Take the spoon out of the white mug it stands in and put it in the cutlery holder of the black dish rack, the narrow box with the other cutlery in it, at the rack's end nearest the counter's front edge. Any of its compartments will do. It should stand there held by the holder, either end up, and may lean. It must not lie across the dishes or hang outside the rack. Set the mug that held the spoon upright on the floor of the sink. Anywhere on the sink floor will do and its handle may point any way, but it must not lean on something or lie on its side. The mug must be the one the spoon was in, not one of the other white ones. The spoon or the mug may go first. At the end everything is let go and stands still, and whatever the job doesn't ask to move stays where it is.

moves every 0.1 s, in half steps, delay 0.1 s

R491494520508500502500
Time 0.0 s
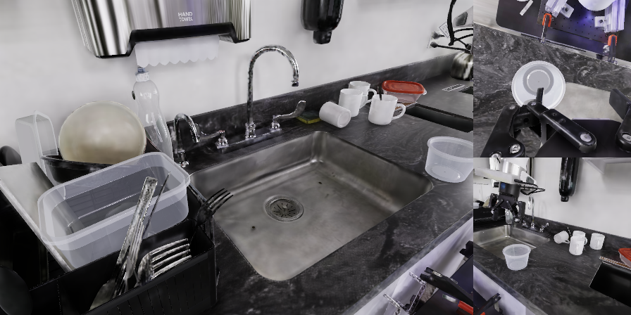C531 R630560385504598479431487429089e673460293

R482490543518502506500
R470482568528504507500
R464476583534504508500
R468476576531504506500
R467474578532504505500
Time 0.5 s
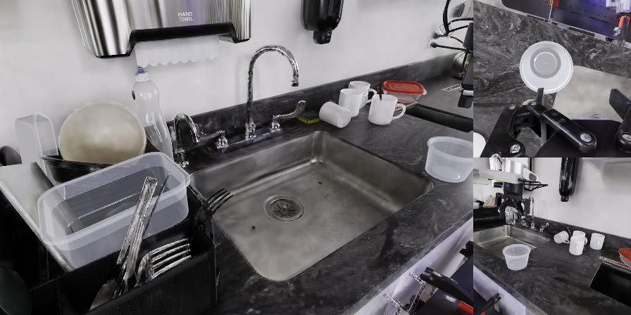C531 R625558395498600493431494428089e673460293

R465474584535506504500
R467474585535506504500
R467474589535506504500
R468476592536506505500
R470478589535506504500
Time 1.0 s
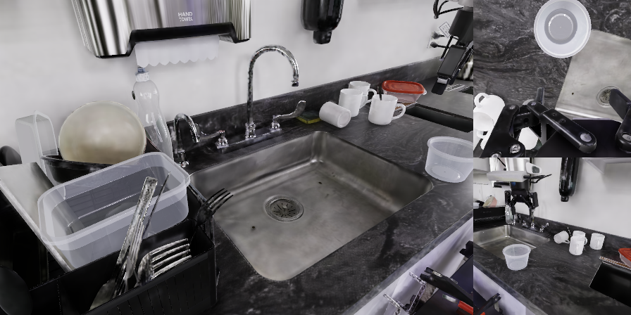C531 R618553409492599515429505430089e672460294

R468478588535506504500
R469478586535506504500
R471480582533506503500
R483486562524506502500
R489488556521506500500
